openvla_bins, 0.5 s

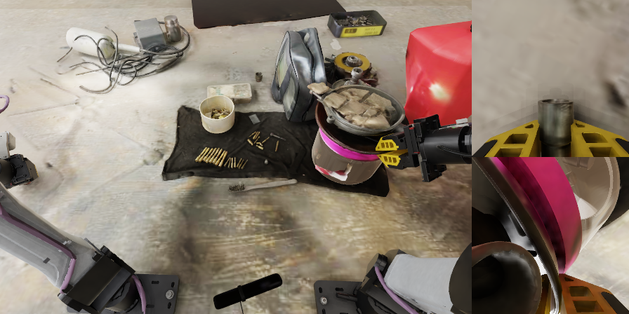R 286 -12 504, -44 4 90, 24 97 7, 5. L -531 50 650, -19 18 96, 90 -36 25, 20. Camera 548, -2 -60 -80

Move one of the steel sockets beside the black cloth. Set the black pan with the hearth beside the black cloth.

123 93 97 149 121 124 0 128 128 128 128 128 128 0
